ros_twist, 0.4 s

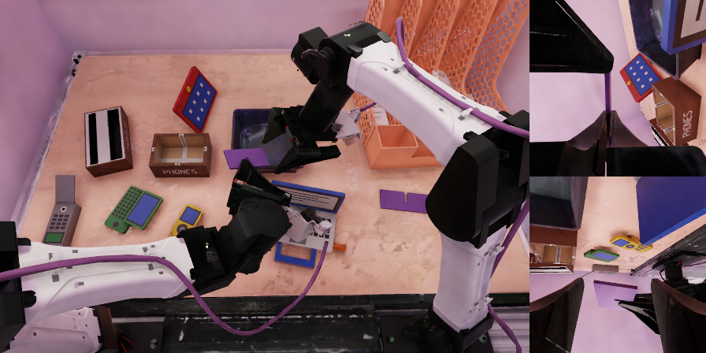R 322 -12 161, -14 36 -92, -95 -30 3, 68. L 284 41 171, 93 -21 -30, -25 24 -94, 3. Camera -24 18 701, 48 -1 -88, -1 -100 0

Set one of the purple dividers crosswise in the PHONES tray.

right_twist: {linear: {x: 0.028, y: -0.024, z: 0.097}, angular: {x: 0.03, y: -0.07, z: -0.02}}
right_gripper: {position: 0.067}
left_twist: {linear: {x: 0.018, y: 0.159, z: 0.015}, angular: {x: -0.98, y: 0.74, z: 0.86}}
left_gripper: {position: 0.000}
